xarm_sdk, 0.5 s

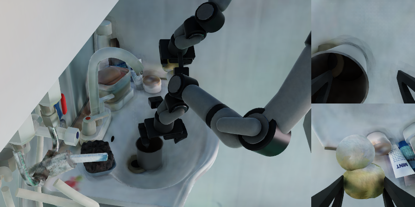R 438 -174 264, 24 -50 -83, 94 32 7, 48. L 445 -8 78, 12 -29 -95, -92 -40 1, 88. Camera 312 909 830, 14 -82 -55, -99 -16 0
right.set_servo_cartesian([438.1, -173.8, 264.4, 175.0, 33.2, 106.2])
right.set_gripper_position(456)
left.set_servo_cartesian([445.2, -7.9, 77.6, 179.4, -17.9, -66.2])
left.set_gripper_position(834)

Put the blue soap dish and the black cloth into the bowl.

right.set_gripper_position(355)
left.set_servo_cartesian([444.4, 27.5, 131.0, 179.8, -18.0, -66.0])
left.set_gripper_position(848)
